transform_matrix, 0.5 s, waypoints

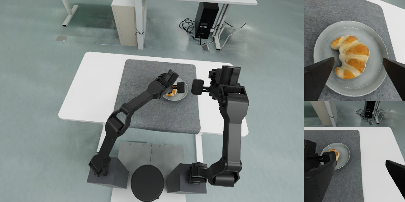R 347 -252 290, 77 -1 -64, -1 -100 0, 85. L 467 -101 78, 61 -31 -73, -9 -94 33, 82. Camera -103 -13 857, 51 2 -86, 8 -100 2
right matrix: 0.640 -0.010 0.768 0.347 -0.005 -1.000 -0.008 -0.252 0.768 0.001 -0.640 0.290; gripper: 0.085
left matrix: 0.789 -0.088 0.608 0.467 0.137 -0.940 -0.313 -0.101 0.599 0.330 -0.729 0.078; gripper: 0.082

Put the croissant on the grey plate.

right matrix: 0.639 -0.010 0.769 0.347 -0.005 -1.000 -0.008 -0.252 0.769 0.001 -0.639 0.290
left matrix: 0.789 -0.086 0.609 0.458 0.140 -0.939 -0.314 -0.096 0.598 0.332 -0.729 0.093
